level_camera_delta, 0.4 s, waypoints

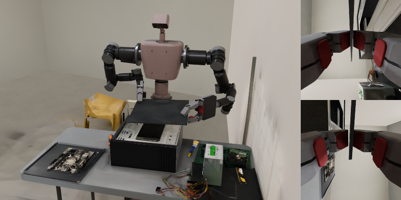R -70 686 1824, 2 3 -100, 1 -100 -3, 8. L 189 689 1617, -83 4 -56, 3 100 2, 8. Camera 912, 0 34 94, 100 0 0

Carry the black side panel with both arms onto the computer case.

R517501483500498500499 L521501487500497500499
